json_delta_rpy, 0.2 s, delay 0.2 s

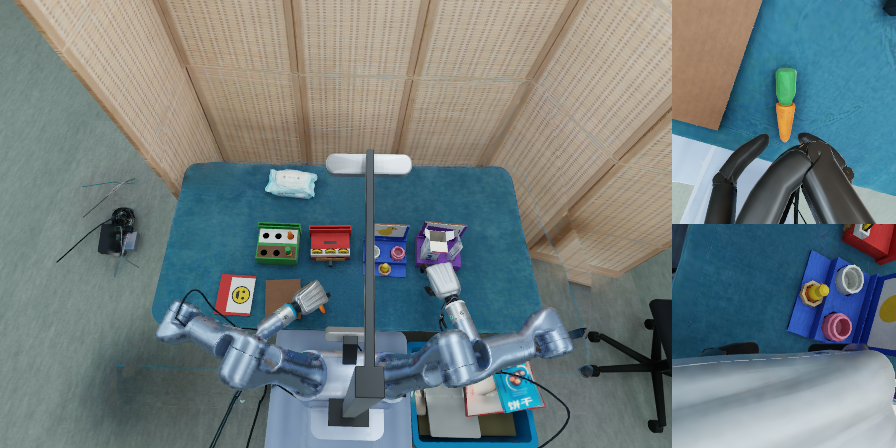R 303 -246 171, 24 44 -87, 89 27 38, 42, tips -9 94 120, -25 126 143, -25 80 84, -39 82 69, -57 80 62. L 258 107 60, -4 -20 -98, 51 -85 16, 27, tips 26 94 114, 56 115 139, 46 80 85, 53 84 62, 67 80 48. Camera -134 30 1366, 47 1 -88, 3 -100 0

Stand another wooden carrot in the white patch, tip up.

{"right": {"grip": 0.39}, "left": {"position": {"x": -10.4, "y": -4.1, "z": 0.4}, "rotation": {"roll": 2.7, "pitch": -7.6, "yaw": 0.7}}}
